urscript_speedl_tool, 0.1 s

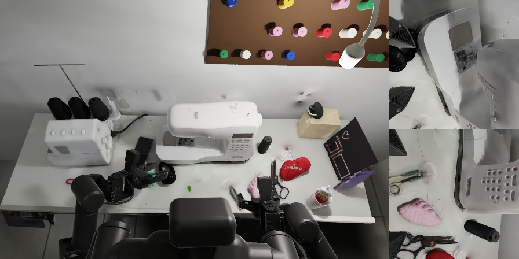R 257 1077 268, -3 82 58, 100 -3 9, 108. L -126 1091 372, 57 64 51, 81 -32 -49, 63. Camera 1243, 1 89 46, 100 -1 0

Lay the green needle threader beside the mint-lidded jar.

speedl(in_tool([0.000, 0.000, 0.000, 0.00, 0.00, 0.00]), a=5) # right
rq_move(0) # right
speedl(in_tool([-0.014, 0.112, 0.053, 0.18, -0.54, -0.19]), a=5) # left
rq_move(147) # left
